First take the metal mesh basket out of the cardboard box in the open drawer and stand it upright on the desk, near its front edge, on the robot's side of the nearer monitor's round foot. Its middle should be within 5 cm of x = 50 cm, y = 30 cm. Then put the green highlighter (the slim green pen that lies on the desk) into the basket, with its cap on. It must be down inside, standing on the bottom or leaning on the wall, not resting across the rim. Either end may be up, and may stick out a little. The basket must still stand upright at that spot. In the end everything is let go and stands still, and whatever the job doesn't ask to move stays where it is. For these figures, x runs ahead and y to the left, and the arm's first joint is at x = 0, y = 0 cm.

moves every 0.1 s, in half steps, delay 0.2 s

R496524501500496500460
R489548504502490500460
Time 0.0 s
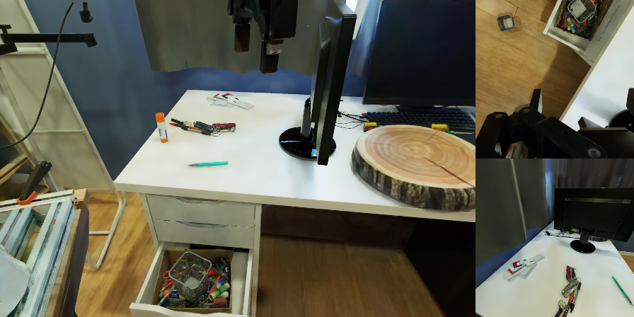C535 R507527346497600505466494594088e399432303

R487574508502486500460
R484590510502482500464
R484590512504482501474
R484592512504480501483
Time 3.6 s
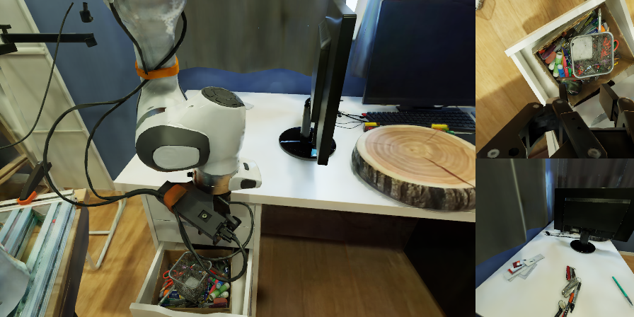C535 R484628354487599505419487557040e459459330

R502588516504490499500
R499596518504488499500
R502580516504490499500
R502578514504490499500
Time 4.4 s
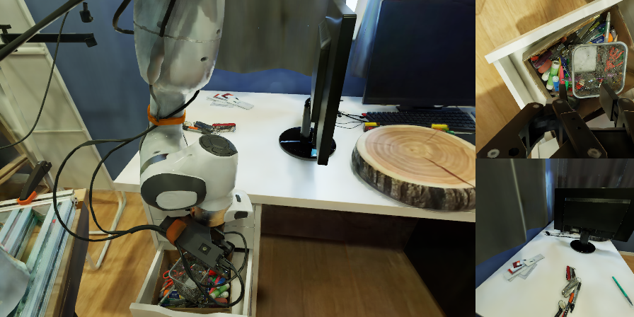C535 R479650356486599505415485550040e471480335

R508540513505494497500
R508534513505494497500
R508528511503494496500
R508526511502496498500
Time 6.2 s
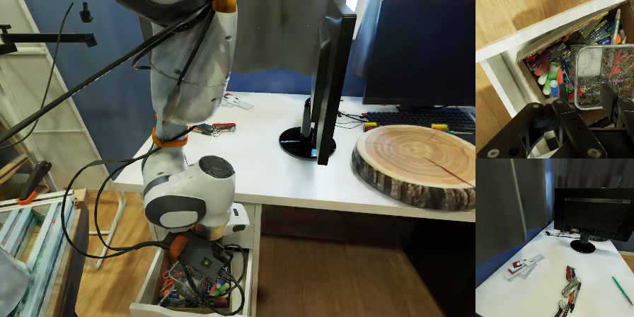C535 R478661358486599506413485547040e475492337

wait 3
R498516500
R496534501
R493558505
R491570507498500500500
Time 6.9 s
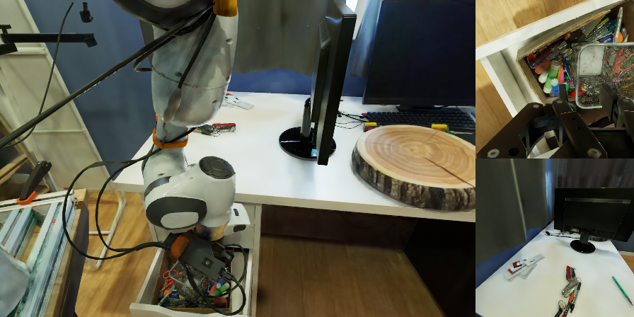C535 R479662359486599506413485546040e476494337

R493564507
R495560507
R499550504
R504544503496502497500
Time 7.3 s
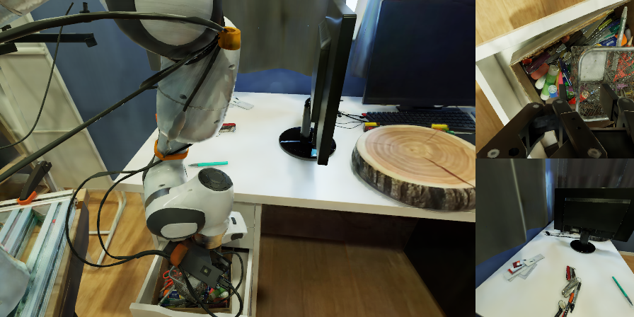C535 R477670359486599506413484546040e477501338

R504538501
R504528501
R504524501
R504520499
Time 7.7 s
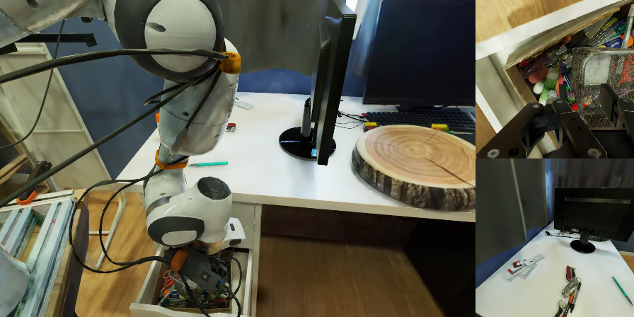C535 R476677360486599506412485546040e477507339

R504520499
R502522498
R502520498
R502516498
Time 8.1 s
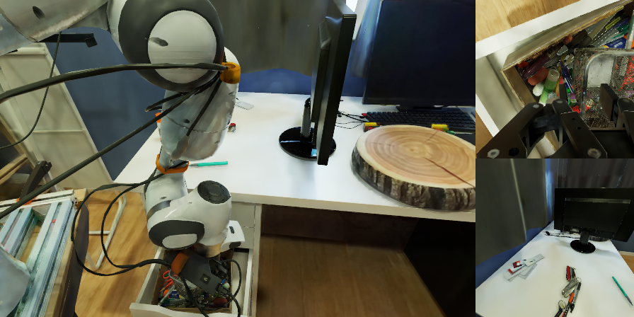C535 R476679361486599506412485545040e477510340

R504510499
R505504497
R505502497
R505500497
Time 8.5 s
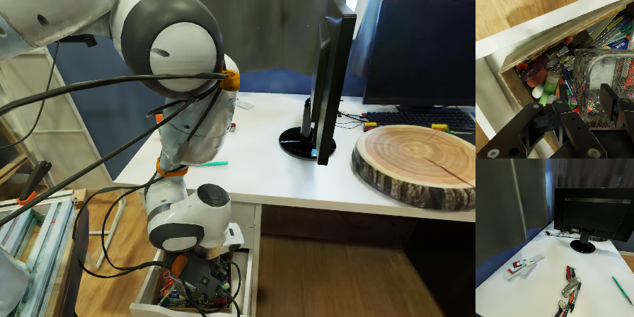C535 R475682361486599506412485545040e477513340

R505500497
R503500496
R503500496
R503500496
R503500496
R503500496
R503500496
hold
R502498498498502498460
R500498500498500498460
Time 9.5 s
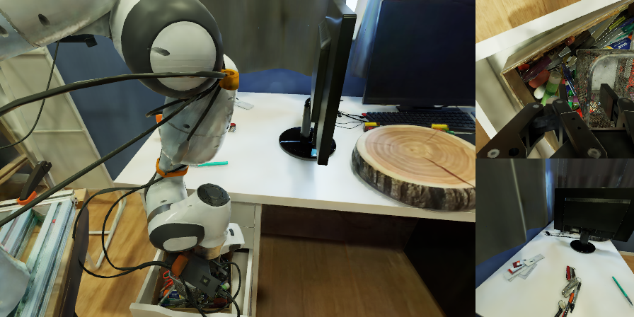C535 R476682361487599505413486546040e476513341

R500498500498500500463
R498498500500500500473
R498498498500500500482
R500498498500500500491
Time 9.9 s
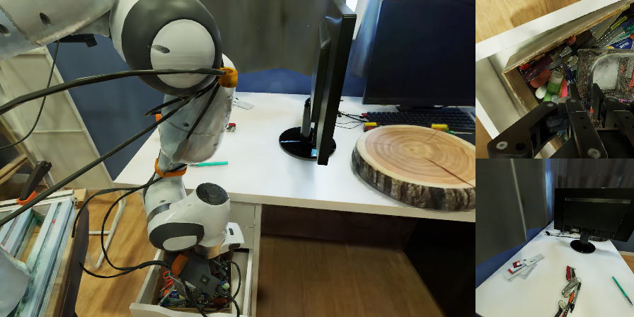C535 R476682361488599504412487546014e475513342

R500498498500500500494
R500498498500500500494
R500498498500500500494
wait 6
R500474498
R500450498
R500408498
R498372498500502502494
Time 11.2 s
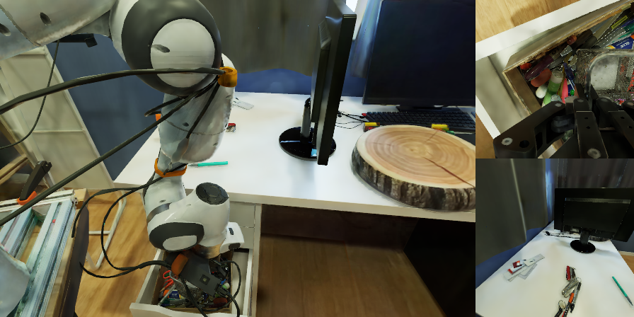C535 R477681361488599505412488546006e475510342

R499340496499510504494
R495320493499518504494
R485358494499516506495
R481358489501524508495
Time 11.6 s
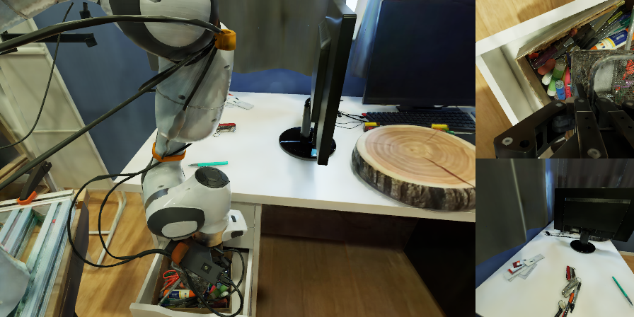C535 R480669361491599505413490548005e474500342

R482356483501536508495
R487346482501546508495
R491338480501550508495
R493332483503552509495
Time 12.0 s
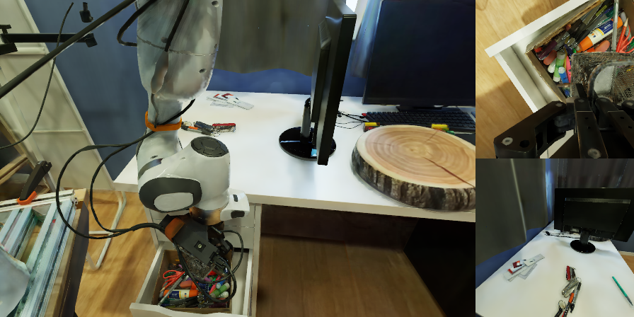C535 R482650360493600505420491560005e470481339

R491332482503554507495
R488334484503554507495
R487336482501554506495
R486336486501554506495
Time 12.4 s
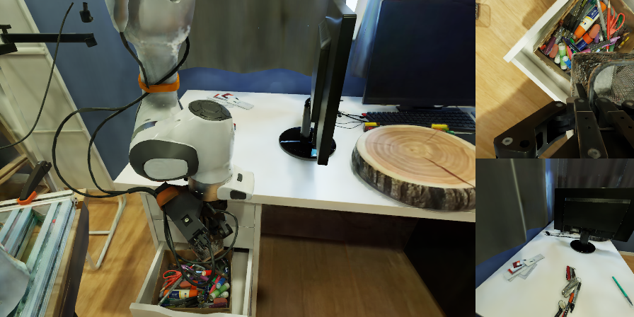C535 R485627357495600508442490581005e458460331

R488338486501554504495
R492342497500554502495
R495348507500554502495
R503378531499546504495
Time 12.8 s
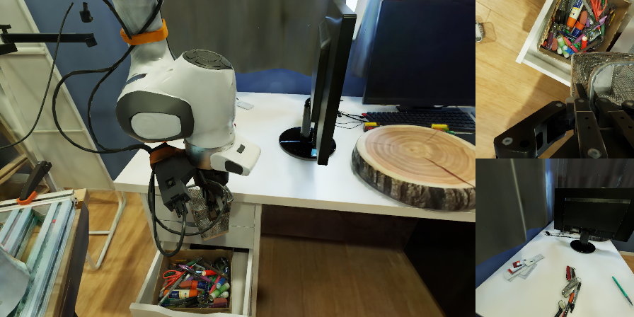C535 R487609356497599510464490593005e444446325

R511404546499540504495
R519432549499534504495
R530464559497524504495
R538486568497518506495
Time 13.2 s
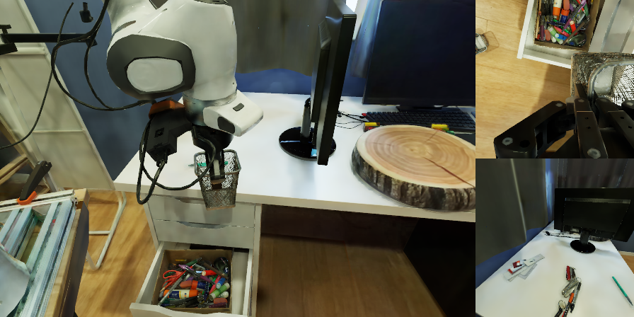C535 R490592362500599511488489599005e429438320

R545502576497514506495
R536510556495510505495
R540520559495508505495
R543524563495508507495
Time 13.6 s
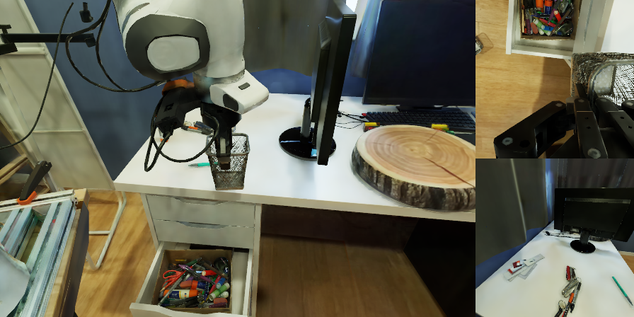C535 R495587372502599512498488599005e429438322

R547524574495508507495
R540520559495506505495
R538520556495504505495
R535520550495504505495
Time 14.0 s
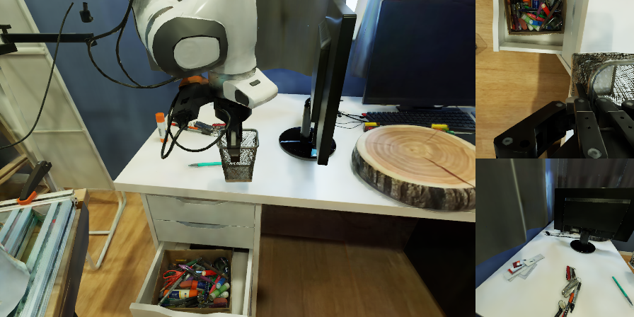C535 R501589381502599512503488599005e434441327

R534518546493504505495
R530516541493504505495
R525512534493502505495
R520510527495502505495
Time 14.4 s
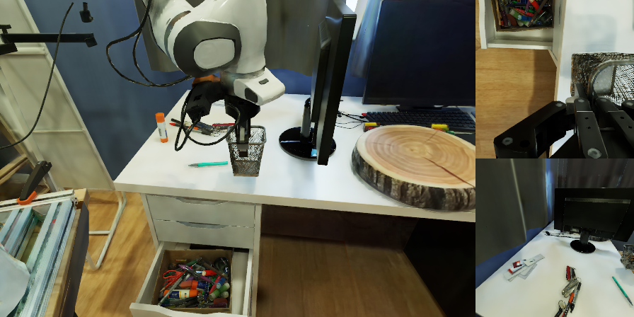C535 R505591389502599512506488599005e438445331

R517510523495502503495
R515508519495502503495
R514508516495502503495
R512506516493500505495
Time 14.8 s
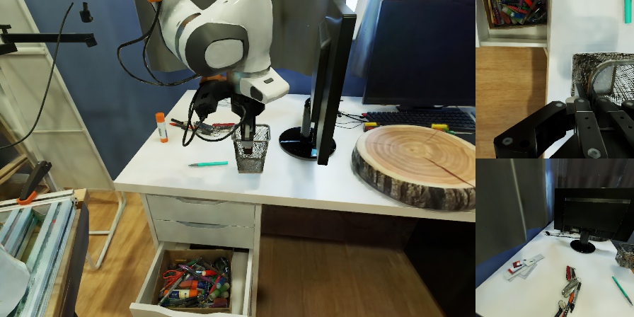C535 R508592393503599512508488599005e441448334

R512506516493500505495
R510506514493500505495
R507506507495500503495
R506506503495500503495
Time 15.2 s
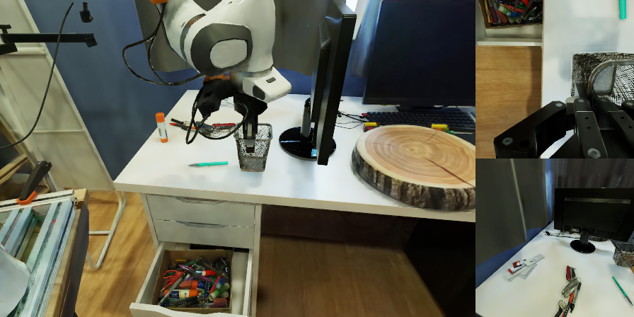C535 R510593396502599512509488599005e442449336

R502504498495498503495
R502502500495498503495
R502502500495498503495
R502502500495498503495
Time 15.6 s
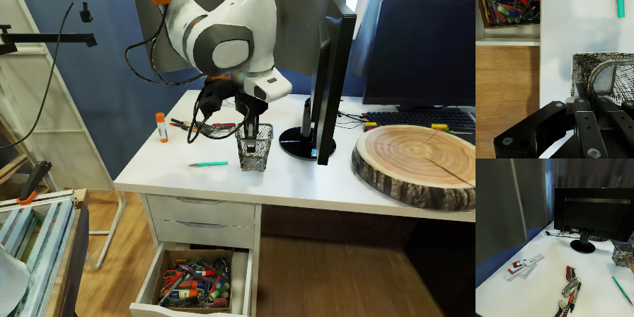C535 R510593396502599512509488599005e442449336

R502502500495498503495
R502502498495498503495
hold
hold
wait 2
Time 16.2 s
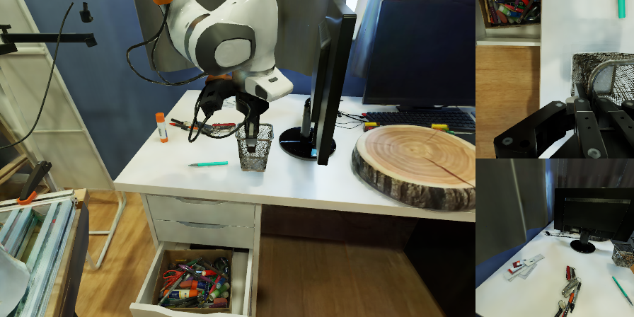C535 R510593397502599511509489599005e442450337

hold
hold
hold
hold
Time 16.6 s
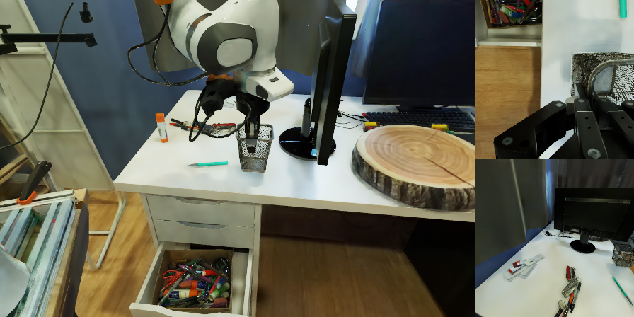C535 R510593396501599510508490599005e443450337

hold
R494512501502502498495
R490520500
R486526502505504497495
R489520504505504497495
R489520504507504497495
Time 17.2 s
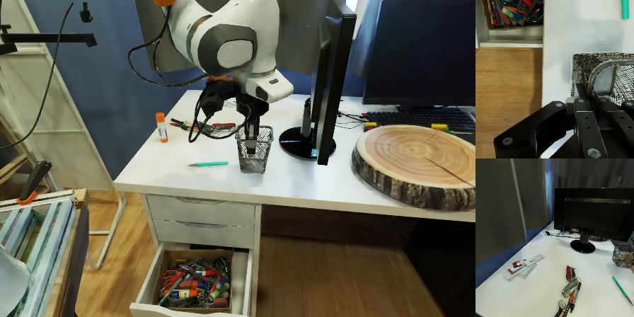C535 R510595396500600509509491599005e443450337

R489518506507502497495
R491518507507502497495
R491514507507502497495
R491512507507502497495
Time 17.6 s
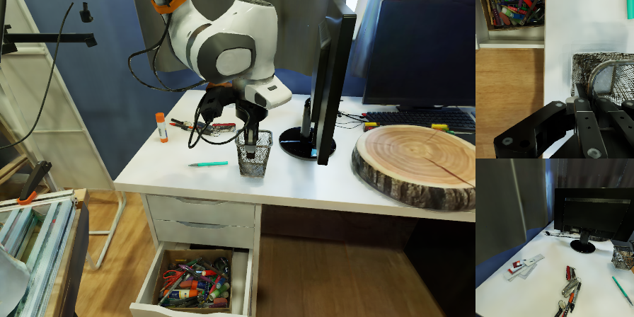C535 R510598396501600509510491599005e445452338

R491510507507502497495
R493508507507502497495
R493510507507502497495
R493506507507502497495
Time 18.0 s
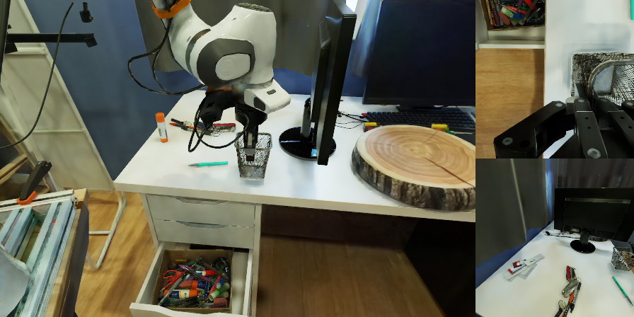C535 R510600396501600509510491599005e445453339

R493504507506502499495
R493502507506502499495
R493500507506502499495
R493500509506502499495
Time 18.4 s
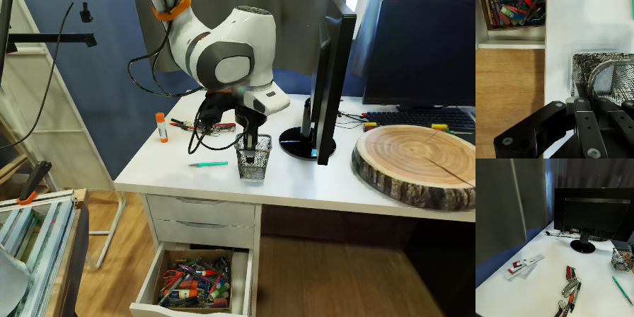C535 R509601396501600509510491599005e446453339

R493500509506502499495
R493500509506502499495
R493500507506502499495
R493500507506502499495
R495500505507502497495
R495500503507502497495
R496500501
R494500501
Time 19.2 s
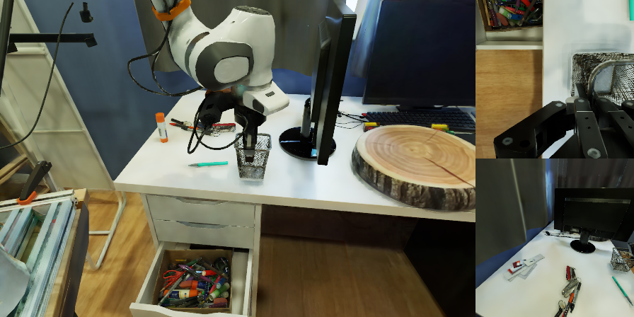C535 R509601397502599510510490599005e446453339

R494500499
R494500499
R494500499
R494500499
R494500499
R494500499
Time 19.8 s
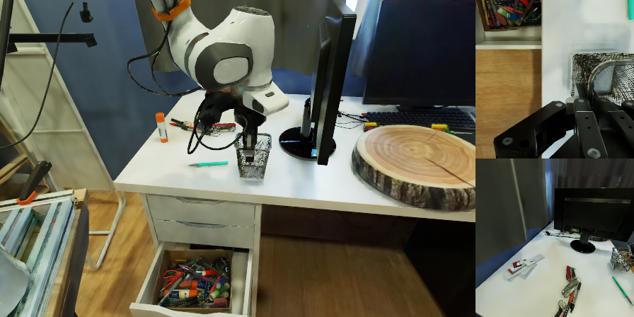C535 R509601397502599511511489599005e446453339

R496498497
R498496498
R498496498
R498494500500498500532
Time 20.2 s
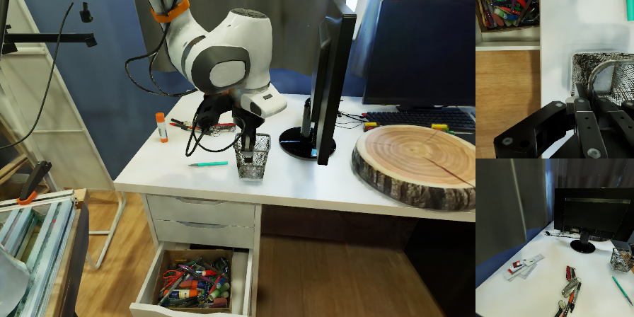C535 R509601397502599512511488599005e446453339

R498494500500498500532
R498494500500500500530
R498494500498500502521
R498494500498500502512
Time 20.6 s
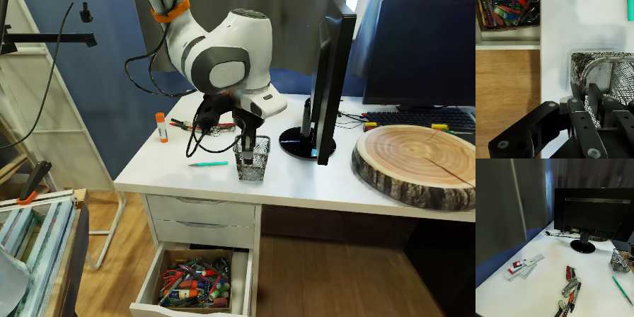C535 R509601397503599513511487599025e446453339

R498494500
R498494500
R498494500
R498494500
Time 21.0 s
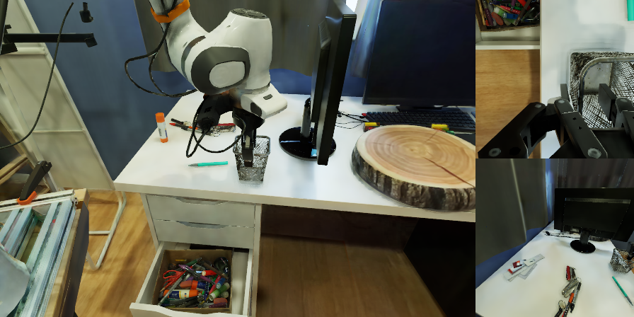C535 R509601397503599513511487599037e446453339

R496496497
R496498497
hold
hold
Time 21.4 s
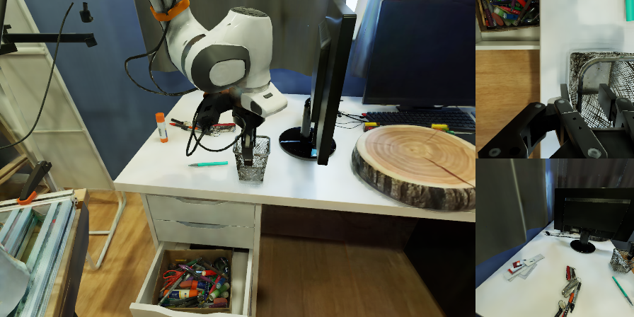C535 R509601397502599513510487599037e446453339

hold
R501478496
R501452494
R497414495
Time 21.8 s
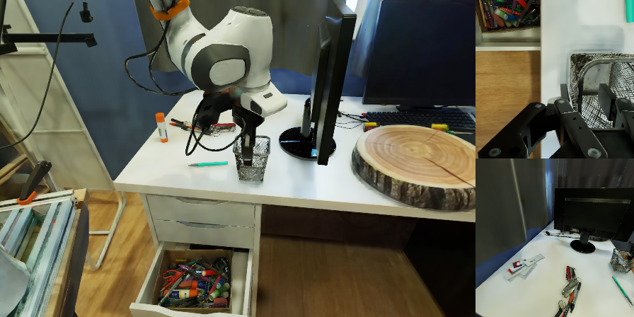C535 R508601397502599512510488599037e445452338

R491386495
R469404516495502495500
R450432535491504495500
R435464553489504494500
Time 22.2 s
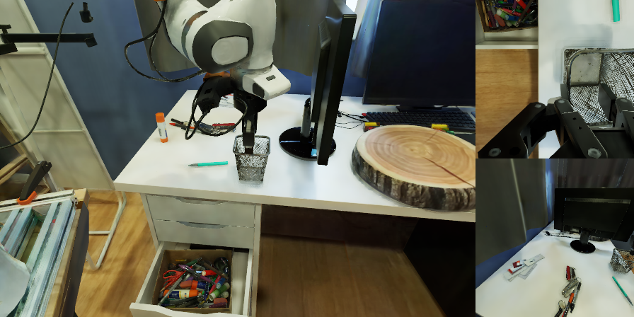C535 R509590398501599512510488599037e441448336

R449490541490504497500
R455504544490504497500
R461508545488504496500
R459506558489504494500
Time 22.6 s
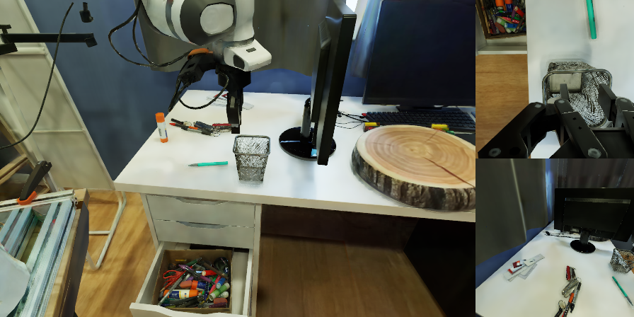C535 R500582406503600508511492599037e433444335

R472506552491504495500
R476528555491504495500
R480552552490504497500
R482570554490504497500
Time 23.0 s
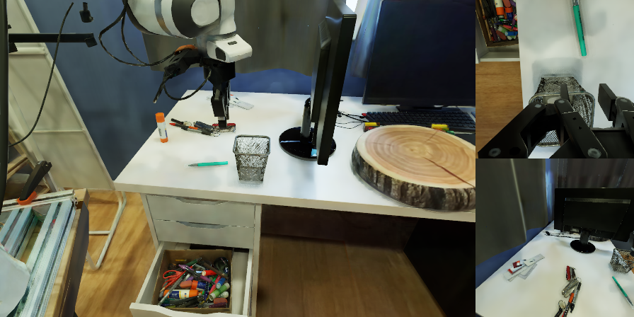C535 R492581413505600504512496599037e431445338

R491586543492502497500
R503588531494502497500
R515582522
R522570517
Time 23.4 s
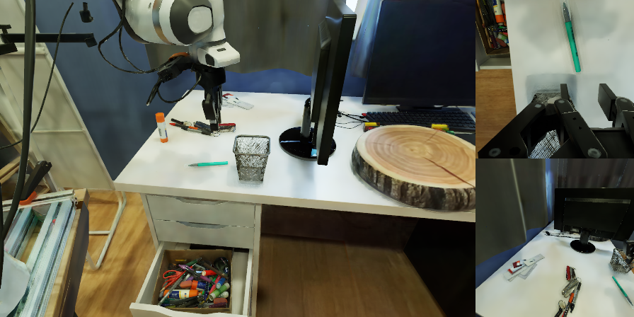C535 R486588418505600499514500599037e431448344

R522558517503500494500
R517548519503500494500
R515542519503500494500
R515538519503500494500
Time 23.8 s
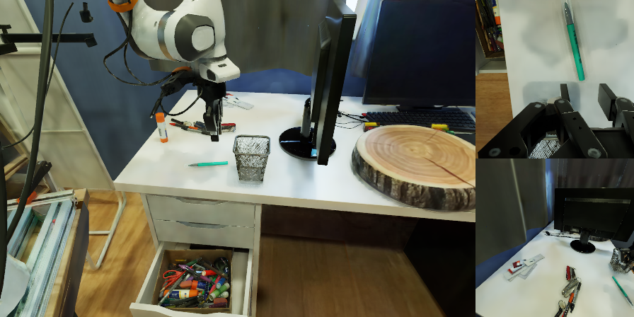C535 R487597418504600498514502599037e434453349

R514536516503500494500
R514538516
R514538516
R514534516
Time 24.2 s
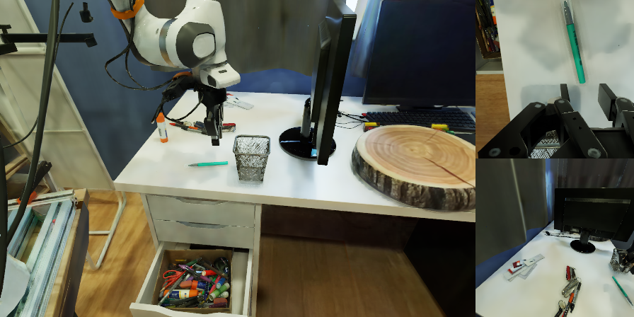C535 R487600418505600498514502599037e435454350

R514528516
R514522516
R514520516
R512518516
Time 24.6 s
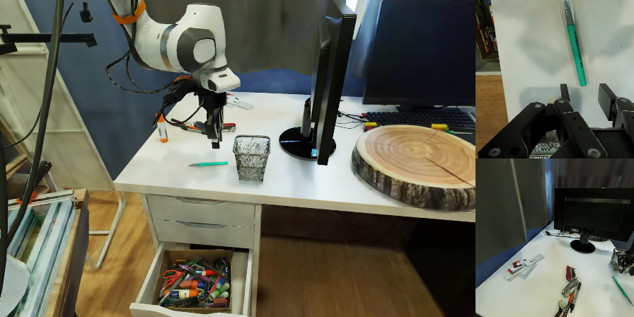C535 R487602419505600498514502599037e435456352

R510518512
R509514509
R509512509
R509510509
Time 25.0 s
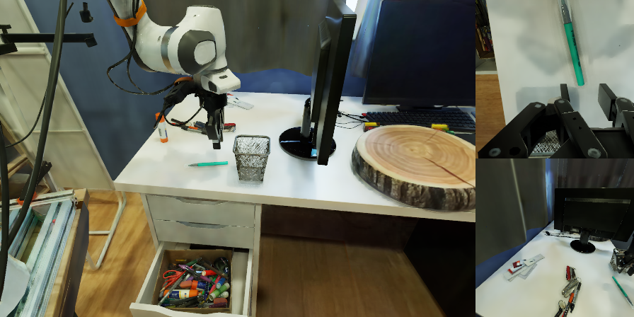C535 R487603419505600498514501599037e436457352

R507510509
R507512507
R507512507
R507512507
R507512507
R507512507
R505510507
R503508505
R503504505
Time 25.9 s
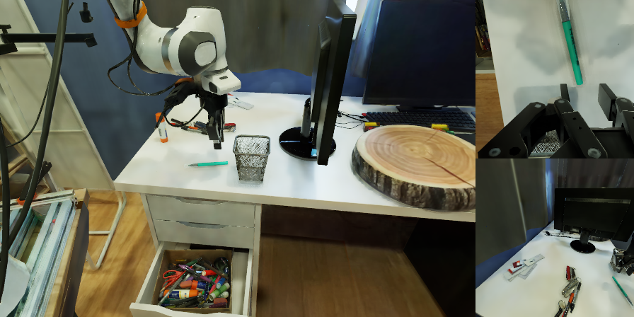C535 R488604420507600499514500599037e436457353

hold
hold
hold
hold
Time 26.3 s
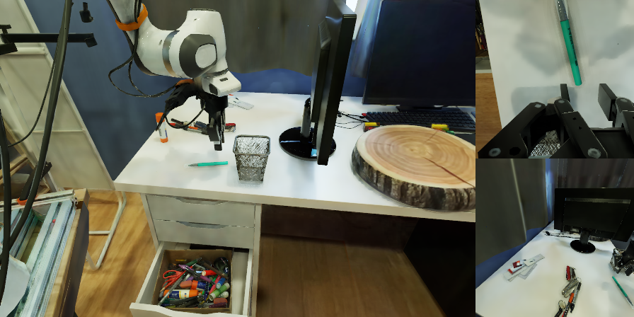C535 R488605420507600499514500599037e436458354

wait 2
R500522500
R500544500500498500500
R500558500
R502562500
R504556503
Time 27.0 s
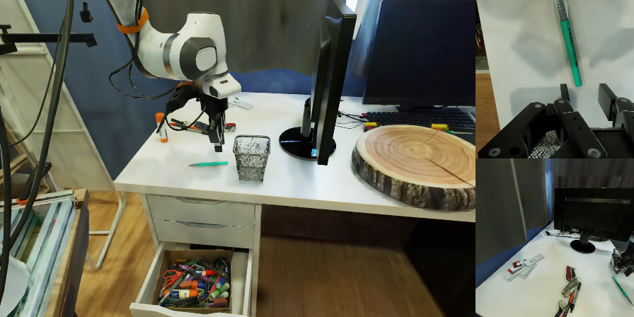C535 R488608420507600499514500599037e437460355

R505542505
R507532505
R507522505
R506520503
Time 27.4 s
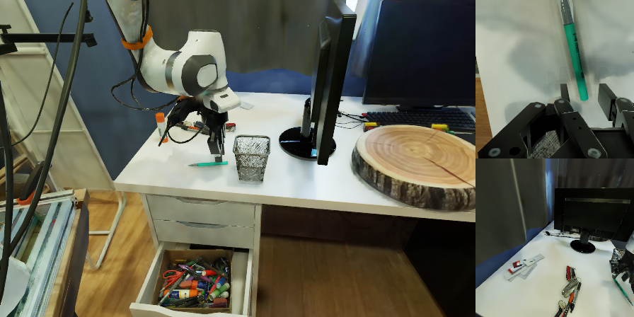C535 R488616420507600499513500599037e439464358

R504518503
R504516501
R504514501
R504512501
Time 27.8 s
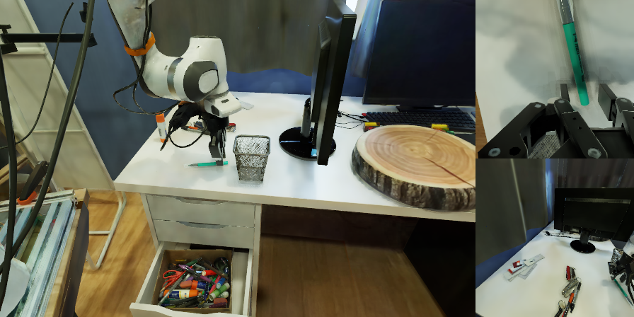C535 R489619420507600499513500599037e440467360

R504510501
R502506500
R502504500
hold
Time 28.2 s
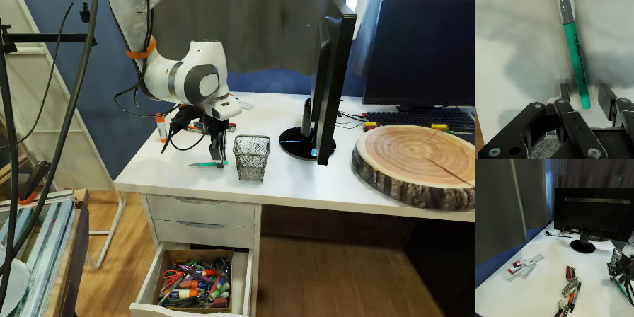C535 R489620420507600498513501599037e440468360

hold
R502500500500500500464
R502500500500500500464
R502500500500500500466
